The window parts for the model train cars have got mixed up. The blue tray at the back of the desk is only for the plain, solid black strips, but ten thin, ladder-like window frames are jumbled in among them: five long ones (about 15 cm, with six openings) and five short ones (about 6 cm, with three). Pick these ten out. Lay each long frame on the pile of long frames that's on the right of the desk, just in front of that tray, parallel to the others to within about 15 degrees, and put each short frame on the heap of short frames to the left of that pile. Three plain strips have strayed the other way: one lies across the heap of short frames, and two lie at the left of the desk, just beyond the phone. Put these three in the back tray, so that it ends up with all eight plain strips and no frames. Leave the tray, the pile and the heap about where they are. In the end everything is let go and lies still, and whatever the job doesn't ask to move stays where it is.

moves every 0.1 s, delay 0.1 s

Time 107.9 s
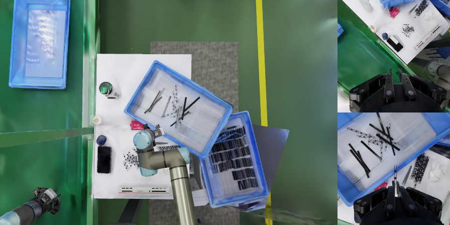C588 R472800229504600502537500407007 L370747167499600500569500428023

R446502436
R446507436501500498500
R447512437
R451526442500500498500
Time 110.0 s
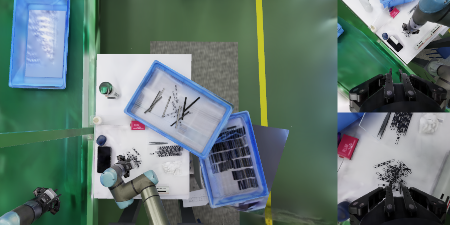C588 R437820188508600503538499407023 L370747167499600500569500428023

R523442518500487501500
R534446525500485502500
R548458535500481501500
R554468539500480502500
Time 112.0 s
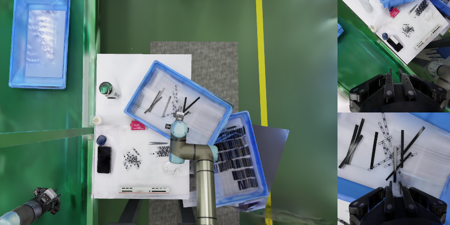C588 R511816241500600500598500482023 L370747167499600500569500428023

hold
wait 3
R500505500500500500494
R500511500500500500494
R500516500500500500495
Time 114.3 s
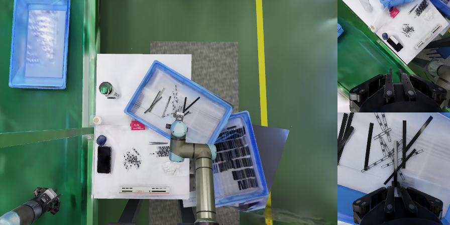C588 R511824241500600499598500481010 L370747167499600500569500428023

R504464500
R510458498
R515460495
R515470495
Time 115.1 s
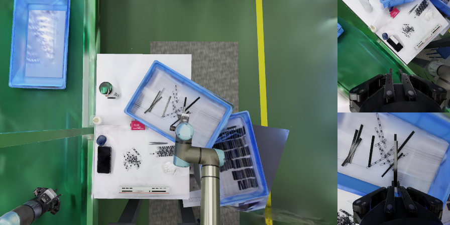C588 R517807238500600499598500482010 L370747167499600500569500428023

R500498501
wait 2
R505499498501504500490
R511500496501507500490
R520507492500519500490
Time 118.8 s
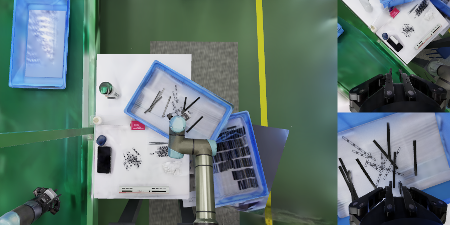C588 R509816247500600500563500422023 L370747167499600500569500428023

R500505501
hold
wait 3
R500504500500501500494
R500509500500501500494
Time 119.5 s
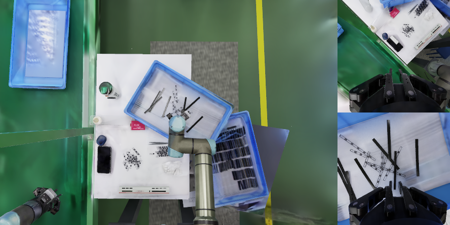C588 R509818248500600500563500422023 L370747167499600500569500428023

R500515500500501500495
R500517499
R500515499
R500511499
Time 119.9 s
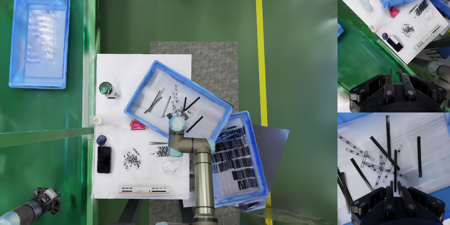C588 R509823248500600500562501422017 L370747167499600500569500428023

R500507500
R500504499
R500502499
hold
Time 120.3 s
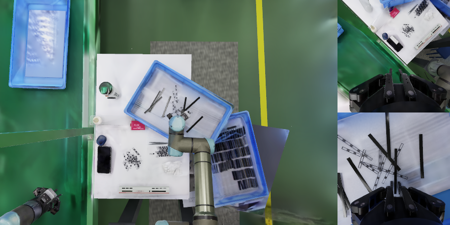C588 R509825248500600500562500422017 L370747167499600500569500428023

hold
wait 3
R500500500500500500487
R500500500500500500487
R500500501500500500488
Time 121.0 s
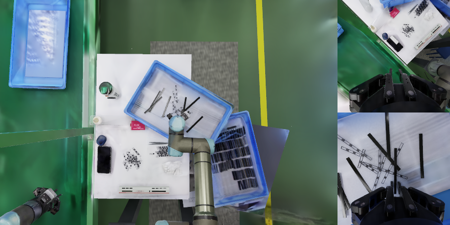C588 R509825248500600500562500422011 L370747167499600500569500428023

hold
R500494500
R500489500
R502475499
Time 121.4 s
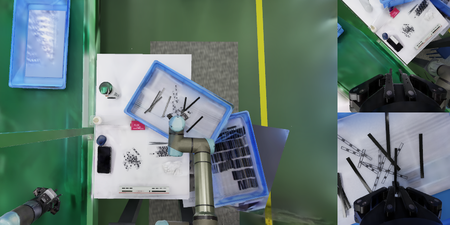C588 R509824248500600500562500422007 L370747167499600500569500428023

R504465499
R510459495
R514461493
R514470492
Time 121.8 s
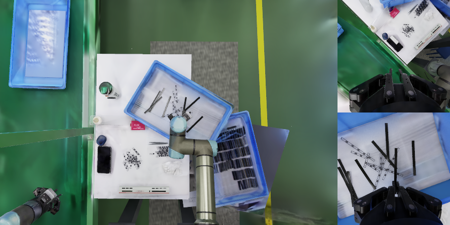C588 R511813246500600500562500421006 L370747167499600500569500428023

R510480493
R505492496
R502497498
hold
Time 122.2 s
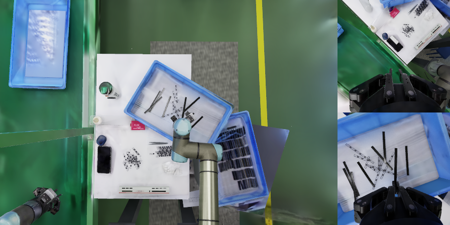C588 R514806244500600500562500421006 L370747167499600500569500428023

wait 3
R507499496
R514500491500499500494
R531503480499497501494
R541506472499495501494
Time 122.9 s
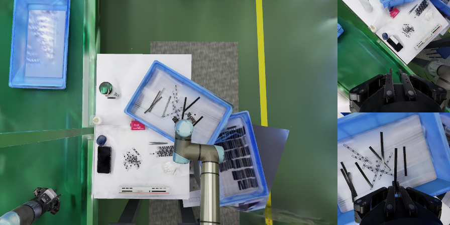C588 R518807242499600500563500422006 L370747167499600500569500428023

R548516468498494502494
R545524470499494502494
R533535479499496502494
R521538486499497501494
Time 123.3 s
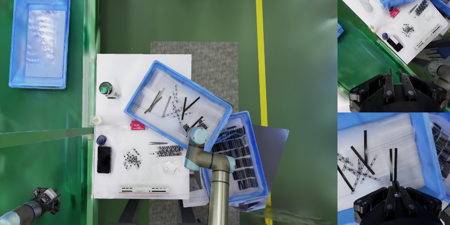C588 R533813232497600498568500427006 L370747167499600500569500428023

R507533495
R503526497
R500513500
R500507499
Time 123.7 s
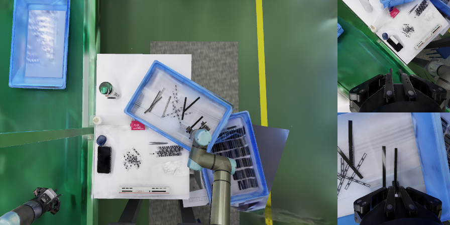C588 R537823229497600497569500428006 L370747167499600500569500428023

hold
hold
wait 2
R500501500500500500517
R500500500500501500517
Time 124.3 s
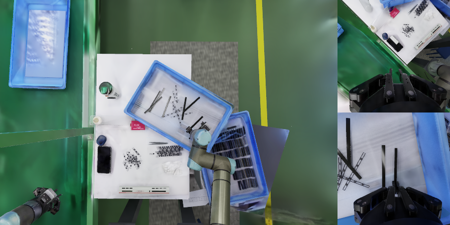C588 R537824229497600497569500428006 L370747167499600500569500428023

R500491500500500500517
R499482500
R494471507501486500500
R488467513501473499500
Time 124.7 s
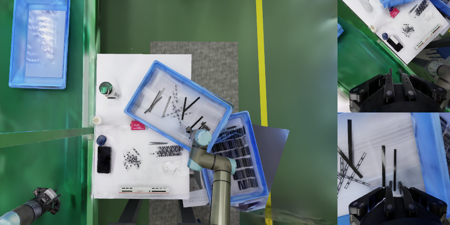C588 R537821229497600497570500429023 L370747167499600500569500428023

R478474521502455499500
R473482525502449499500
R469494528503445500500
R469499528502447500500
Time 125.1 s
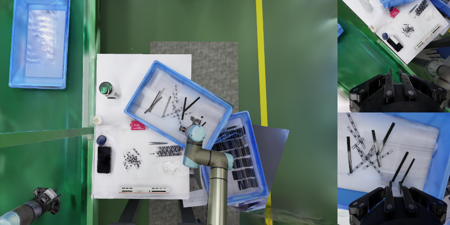C588 R529813236499600498597500474023 L370747167499600500569500428023

R473507524502456500500
R477511522501464500500
R487515513501479500500
R493515508501488500500
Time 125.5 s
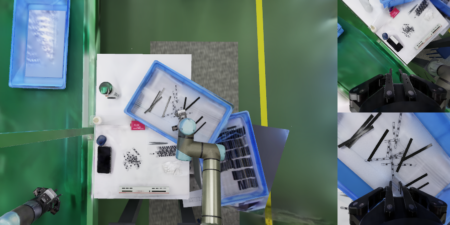C588 R520816244500600499597501526023 L370747167499600500569500428023

R499510502501497500500
R499505500
hold
hold
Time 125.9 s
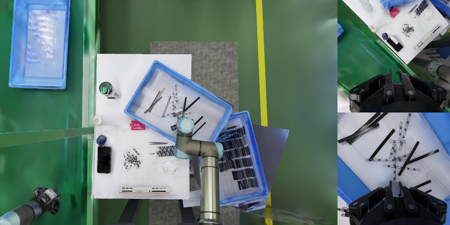C588 R519819245500600500595500532023 L370747167499600500569500428023

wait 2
R499504500500500500493
R499509500500500500493
R499515500500500500493
R500517500
R500514500
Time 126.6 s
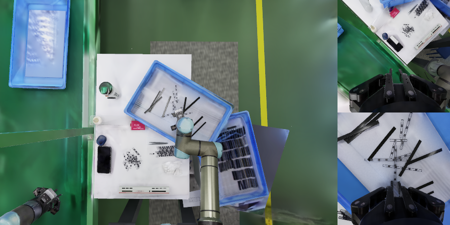C588 R519822245500600500595500533016 L370747167499600500569500428023

R500511500
R500506500
R500505500
R500502500
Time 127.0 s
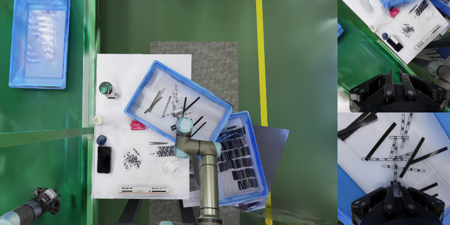C588 R519825245500600500595500533016 L370747167499600500569500428023

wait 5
R500501499499500500492
R500501499499500500492
R500501500499500500492
hold
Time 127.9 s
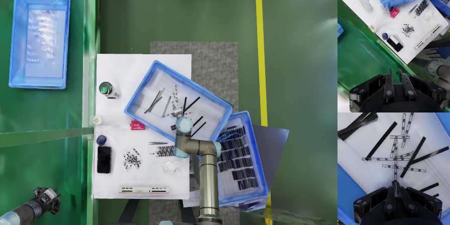C588 R518825245499600500595501533007 L370747167499600500569500428023

R501495500
R501489500
R500475498
R499463498
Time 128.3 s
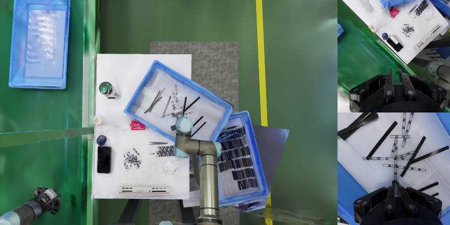C588 R518824245499600499595501533007 L370747167499600500569500428023

R497458492
R494459487
R494469487
R495479489
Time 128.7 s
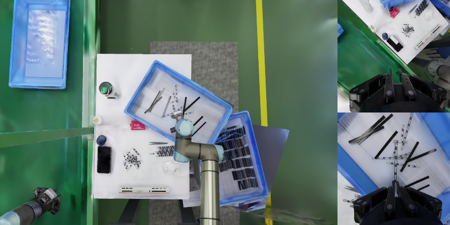C588 R517811242499600499595501533007 L370747167499600500569500428023

R498491495
R499495498
R500498500
hold
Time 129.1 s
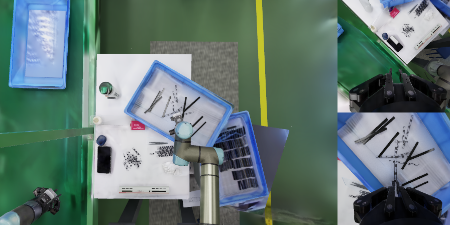C588 R516807240500600499595501533007 L370747167499600500569500428023

R501498501
R501498501
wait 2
R499491499501504500500
R498484498500508499500
R491474488500520499500
R484471479499528500500
R476474467499540500500
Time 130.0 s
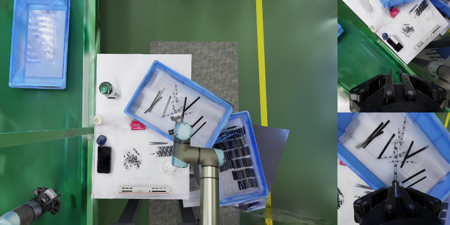C588 R514801237500600499598500518007 L370747167499600500569500428023

R472482461498545501500
R469492458498550501500
R470495459498551501500
R470499460498551501500
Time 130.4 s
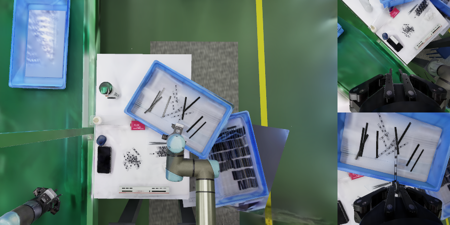C588 R505794224499600498593500462007 L370747167499600500569500428023

R470500460498551501500
R469501458499550502500
R468501457499550502500
R471510461499544502500
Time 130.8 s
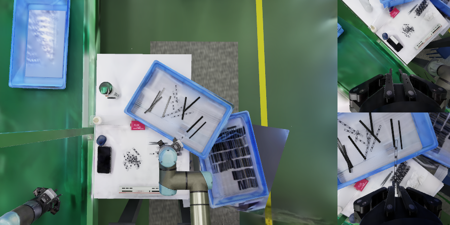C588 R494794209496600498551500414007 L370747167499600500569500428023

R474519465499539501500
R484541479500526501500
R492555489500517501500
R499562498500506501500
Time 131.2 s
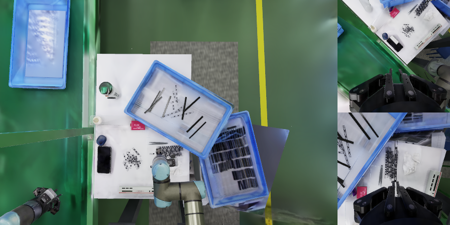C588 R486803199493600500510501400007 L370747167499600500569500428023

R500556498
R500541499
R500530499
R500514499
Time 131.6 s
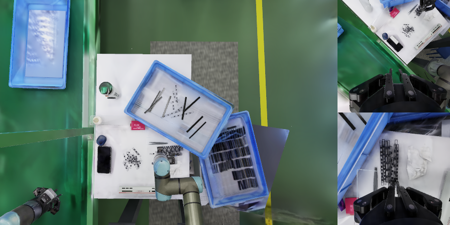C588 R486820199493600500506501400007 L370747167499600500569500428023

R500507498
R500502499
R500502499
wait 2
R500501499500500500516
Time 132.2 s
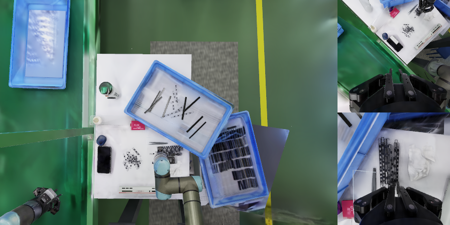C588 R486823198493600500506501400007 L370747167499600500569500428023

R500501499500500500516
R500491500500500500515
R500482501
R501462506500493499500
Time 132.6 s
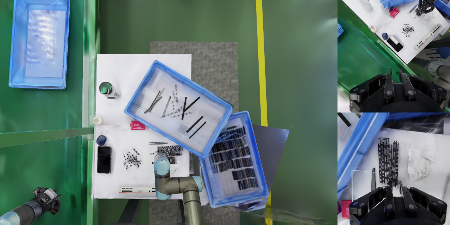C588 R486822198493600500506500400023 L370747167499600500569500428023

R503450511500487499500
R509444528501479499500
R513448539501475499500
R519460553501470499500
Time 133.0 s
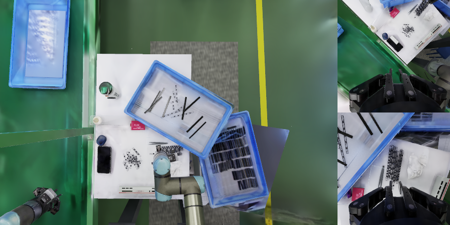C588 R488805204494600499523500403023 L370747167499600500569500428023

R520470557500468498500
R522483561500466499500
R522488562501465498500
R522496562501464499500
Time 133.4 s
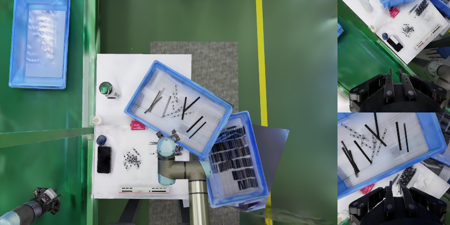C588 R495795224496600497560500420023 L370747167499600500569500428023

R522498563502464499500
R522502563501464499500
R523504563501465499500
R522511563501466499500
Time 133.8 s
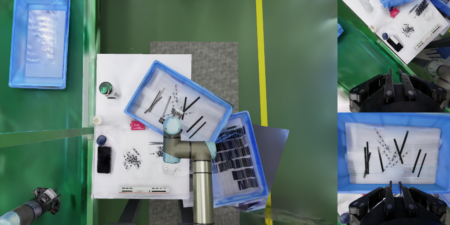C588 R503795247499600498589500454023 L370747167499600500569500428023

R522515563501468500500
R520527558501471500500
R519536553501474500500
R513544535501481499500
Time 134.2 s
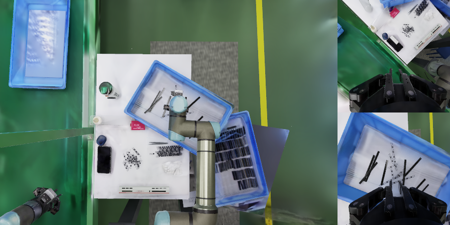C588 R510801269499600499600500492023 L370747167499600500569500428023

R509543523501487499500
R503534509501495500500
R501527504
R500512501
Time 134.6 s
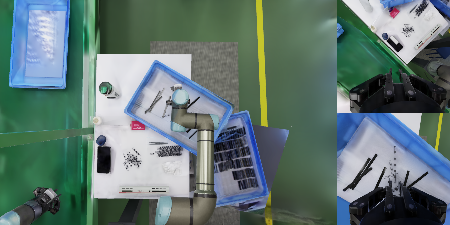C588 R513815277500600500600500507023 L370747167499600500569500428023

R500507500
hold
hold
hold
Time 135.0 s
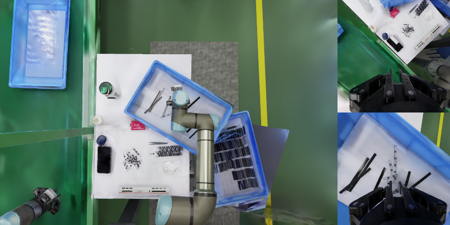C588 R513818277500600500600500507023 L370747167499600500569500428023

hold
R500505500500500500493
R501510500499500500493
R500515500499500500493
R500517499
R500513500
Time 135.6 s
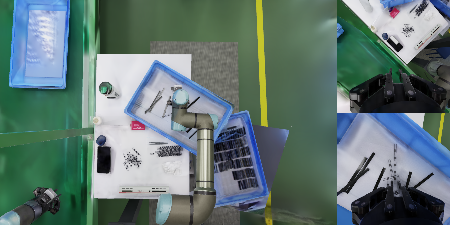C588 R513821277500600499600500507016 L370747167499600500569500428023

R500511499
R500507500
R500505499
R500503499
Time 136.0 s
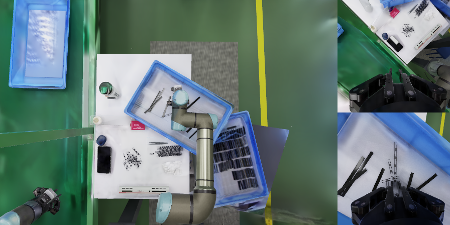C588 R513824277500600499600500507016 L370747167499600500569500428023

hold
hold
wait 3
R500500500500500500492
R500500500500500500492
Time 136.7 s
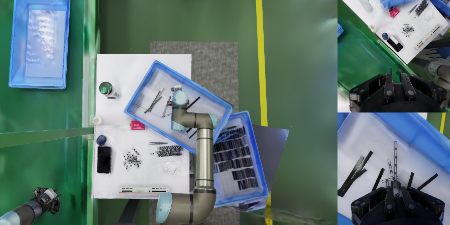C588 R513825277500600499600500507015 L370747167499600500569500428023

R500500500500500500492
hold
R500494500
R500489500
R500475498
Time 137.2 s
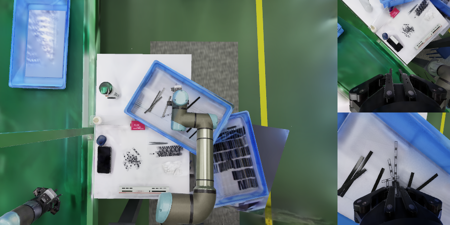C588 R513825277500600499600500507007 L370747167499600500569500428023

R499463497
R498457490
R497458486
R497469485
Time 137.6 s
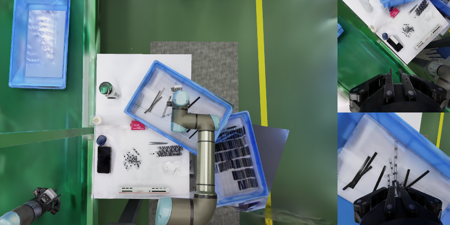C588 R513813275500600499600500507007 L370747167499600500569500428023

R497479489
R498491494
R499495498
R499498500
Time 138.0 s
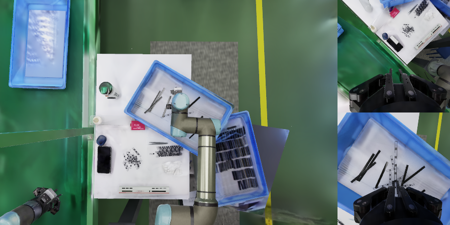C588 R512807271500600499600500507007 L370747167499600500569500428023

R500498500
R500498500
R500498500
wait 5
R499491499500502500500
R498483497500505500500
R491469484501514500500
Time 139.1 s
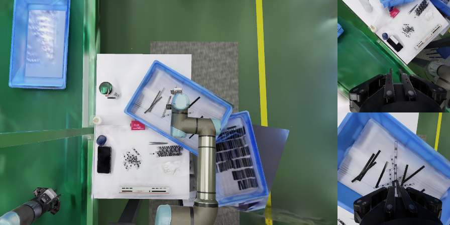C588 R512805271500600499600500505007 L370747167499600500569500428023

R485462472501521499500
R477466455500530500500
R474475448500534500500
R471486442500539500500
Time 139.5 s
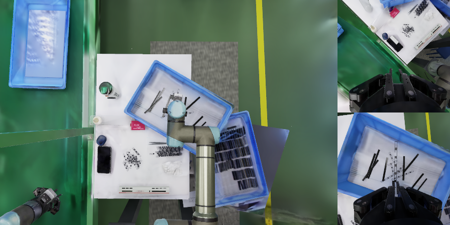C588 R507793259500600500597500477007 L370747167499600500569500428023

R470490442501540500500
R471496443500541500500
R471498443500541500500
R471499443500541500500
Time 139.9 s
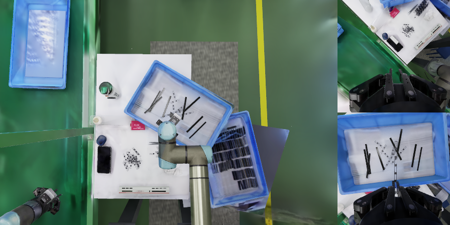C588 R496790238500600500574500433007 L370747167499600500569500428023

R471500442500540500500
R471501441500538500500
R470502441500536500500
R476514452500529500500
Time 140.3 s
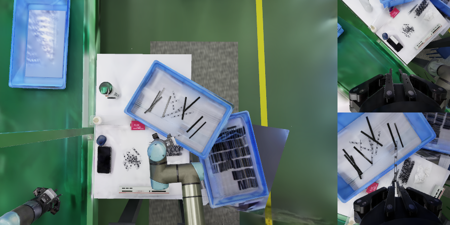C588 R486790217500600500533500406007 L370747167499600500569500428023

R482526465500523500500
R492550484500513500500
R496564493500508500500
R500567500
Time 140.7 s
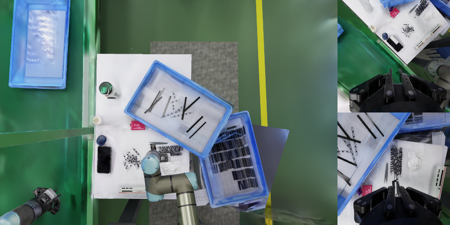C588 R480801206500600500507500400007 L370747167499600500569500428023

R500559499
R500541500
R500530499
R500514500
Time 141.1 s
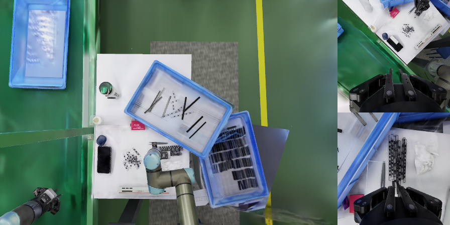C588 R480820206500600500506500400007 L370747167499600500569500428023

R500507499
R500502500
hold
hold
